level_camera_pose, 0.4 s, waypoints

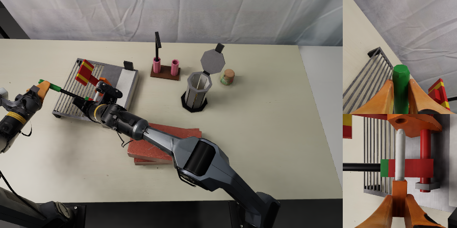R -238 737 342, -51 74 43, 76 63 -18, 15. L -393 697 408, 27 22 93, 48 -87 7, 18. Camera 847, 5 91 41, 100 -5 0
R440684336449574543576563482015 L402674352527522593548413507018

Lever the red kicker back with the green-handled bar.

R441685338448574543576563483010 L402674352527522594548413507000
